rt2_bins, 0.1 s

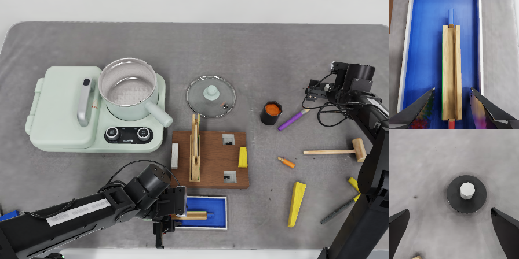R 535 -410 45, 64 -3 -77, -12 -99 -6, 84. L 160 35 20, 1 -53 -85, -100 -1 0, 33. Camera 8 12 849, 44 -2 -90, 1 -100 3

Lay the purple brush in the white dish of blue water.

0 124 133 129 132 137 118 4 128 128 128 128 128 128 160
